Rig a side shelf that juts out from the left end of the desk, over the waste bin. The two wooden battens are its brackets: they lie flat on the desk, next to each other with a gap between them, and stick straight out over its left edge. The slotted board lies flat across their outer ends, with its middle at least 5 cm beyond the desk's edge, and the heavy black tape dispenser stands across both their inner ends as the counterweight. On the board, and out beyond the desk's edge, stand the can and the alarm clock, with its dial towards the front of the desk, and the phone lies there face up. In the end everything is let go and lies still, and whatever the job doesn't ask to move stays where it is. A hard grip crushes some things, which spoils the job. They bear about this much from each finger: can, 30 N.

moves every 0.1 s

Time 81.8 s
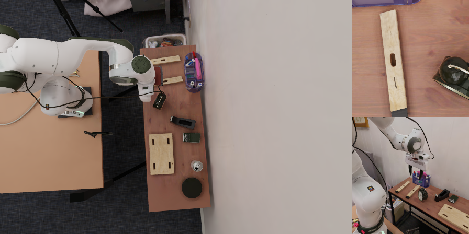C582 R468803337502600508502508400087e364685326

R501506510500500500474
R502512521500499500474
R504523539499498500487
R506529548498497500500
R507533554497496501500
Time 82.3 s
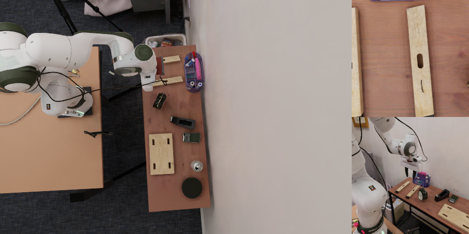C582 R469813354501600506507506400062e374686328

R509533555497496501500
R509533554497495500500
R509533555497495500500
R507531552497497500500
R509529549497497500500
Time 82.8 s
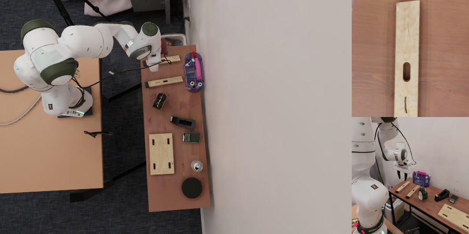C582 R472831383500600501515501401062e397692333

R507521535
R506514524
R504504508
R502501502
hold
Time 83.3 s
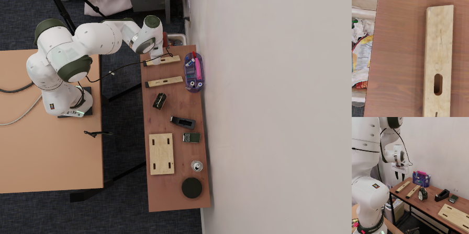C582 R474836391500600500516500401062e407697337

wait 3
R505510500
R510521501
R517541503
R521552504
R515549504
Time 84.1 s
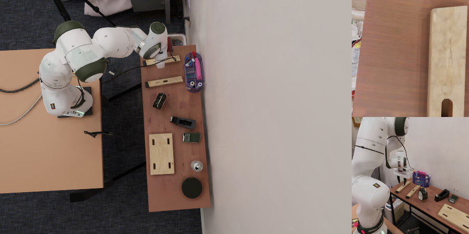C582 R479853392499600500516500401062e418706340

R509539503
R503522501
R503514501
R502507500500500500460
R502503501500500500460
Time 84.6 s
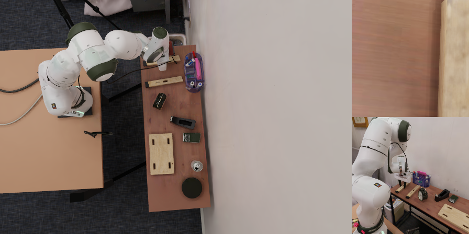C582 R481863392500600500516500401041e425713343

R501500501500500500460
R501500500500499500466
R501500500500500500466
R501500500500500500466
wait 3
R500488500
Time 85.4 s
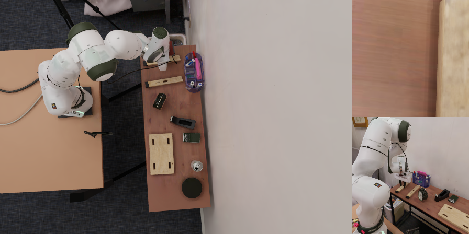C582 R481863392500600500517500401035e425713343

R500475500500498500490
R501469506500481500490
R501473512500466501490
R503488518500461501490
R507496519500459500490
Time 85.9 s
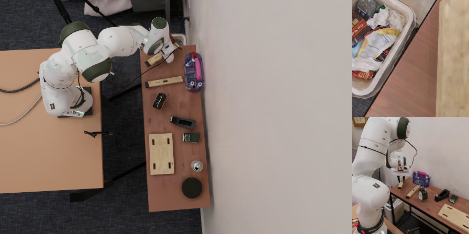C582 R483852398500600500563500422035e422709341

R506502520500458500490
R506503520500458501490
R507504520500459500490
R508506521500459500490
R505513517500466500490
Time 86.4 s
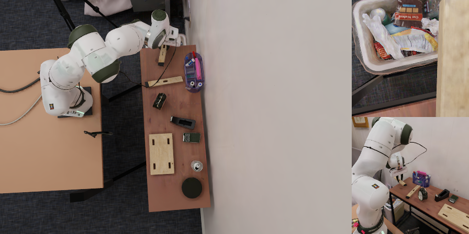C582 R486854409500600499599500489035e427715342

R504517512500474501490
R503511505500486500490
R501503502501497500490
R501497500
R499498499
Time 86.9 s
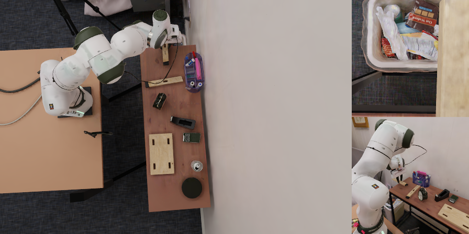C582 R487858411500600500600500507035e430720342

R498500499
hold
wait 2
R499505500
R499511501
R500514501
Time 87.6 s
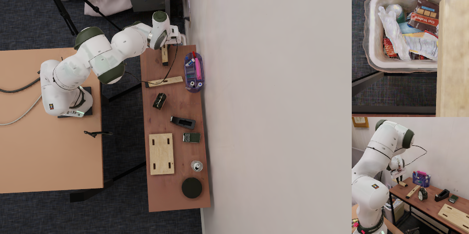C582 R486860411499600500600501506035e431720342

R502512501
R503506500
R502503500
R501503501499500500524
R501503501499500500524
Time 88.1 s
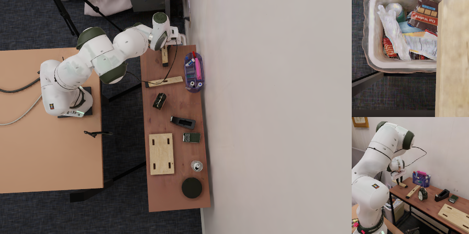C582 R486863411499600500600501506047e432722343

R502502501500500499519
R502502500
R501502499
hold
hold
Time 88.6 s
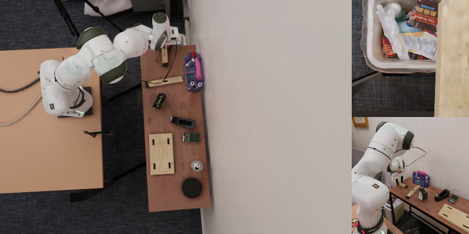C582 R486863411500600500600500506057e431722343

hold
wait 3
R500487499500502500505
R500473497500505500505
R499461475500520501500
R497460455500533501500
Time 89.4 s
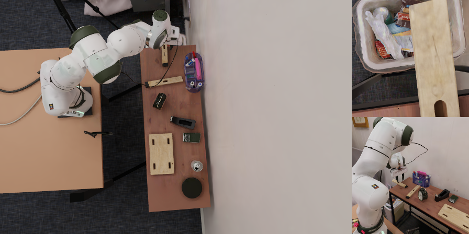C582 R487852405500600500599500484061e427715340

R498470443500541501500
R497477447500545501500
R497482450500546500500
R498483448500546500500
R498483443501544500500
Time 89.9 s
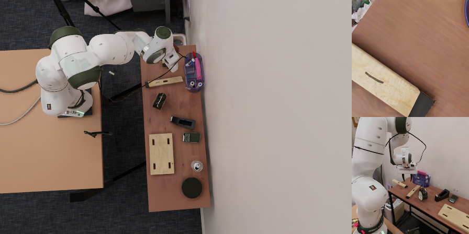C582 R488841376500600499552499415061e414701332

R498483441501542500500
R498486454500528500500
R497490469500514500500
R497496490501506501500
R498499496
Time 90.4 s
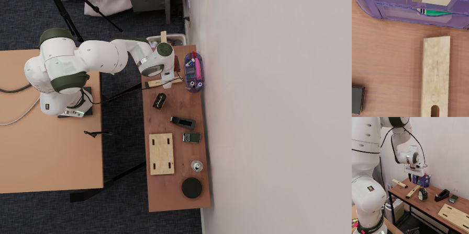C582 R488835359500600500518500402061e407696328

R498500501
R498500501
hold
hold
hold
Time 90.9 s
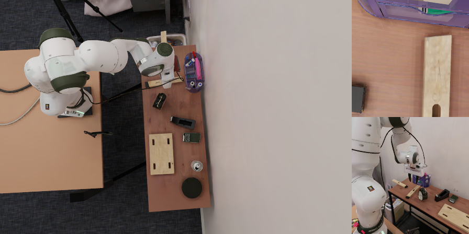C582 R487836359500600500518500402061e407696328

hold
R505510501
R510521502
R517541503
R520552503
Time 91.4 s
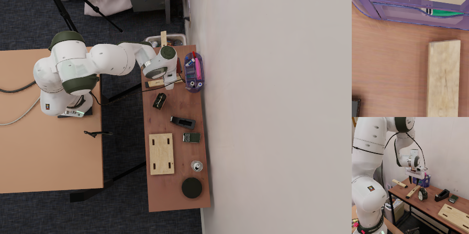C582 R491847360499600501518501402061e415702328

R515550503
R509541501
R503523500
R502515500
R502506500499500499460
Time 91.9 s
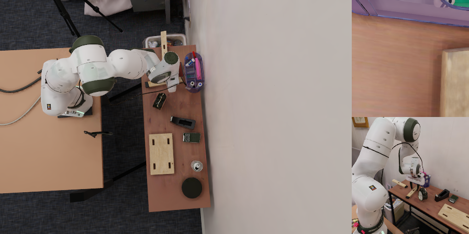C582 R494863360499600501518501402054e427712329

R502504499499500499460
R501501500499500500460
R500499499500501500466
R500499500500500500466
R501499500500500500466
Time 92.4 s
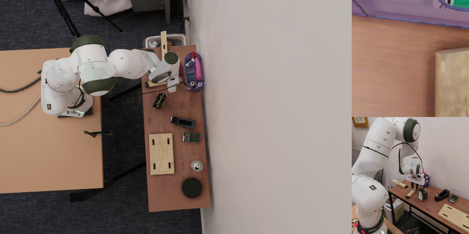C582 R494863360499600500517500402035e426712330

hold
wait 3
R500486500
R500472500500499500490
R492465512500491500490
R484470523500485500490
